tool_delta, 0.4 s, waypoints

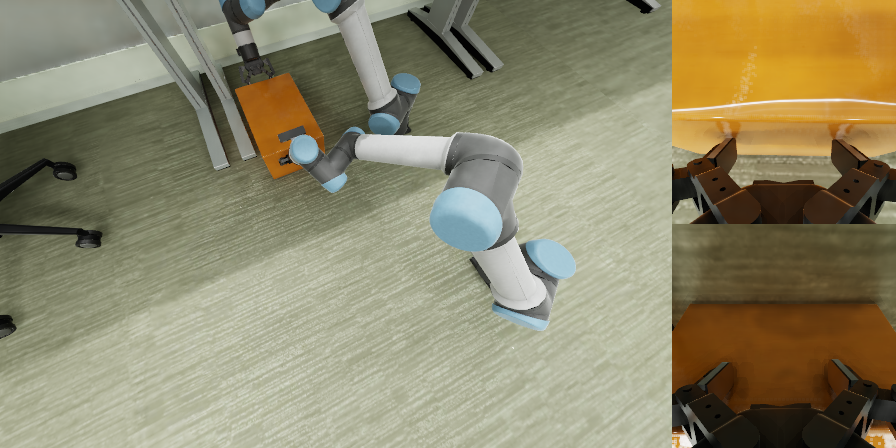R -341 682 908, 22 86 -47, 90 1 43, 85. L -162 691 532, -26 81 53, 90 0 44, 85. Camera 797, 0 94 33, 100 0 0

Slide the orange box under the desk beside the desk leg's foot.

R526500491501498503499 L530504520500497500499
